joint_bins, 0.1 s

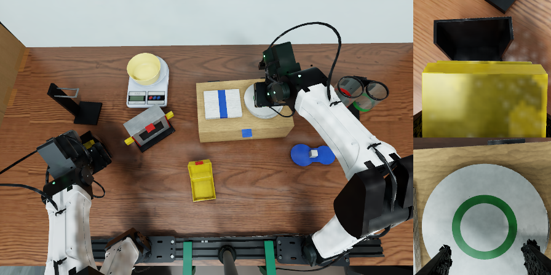R joints 19 107 89 -47 6 12, 435 -128 156, 43 3 -90, 7 -100 0, 49. L joints 30 67 38 -25 -1 -1, 256 406 114, 49 32 -81, 54 -84 -1, 72. Camera 64 34 799, 35 3 -94, 1 -100 -3

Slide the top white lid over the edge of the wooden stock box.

128 128 128 128 128 128 143 127 130 128 131 127 128 194
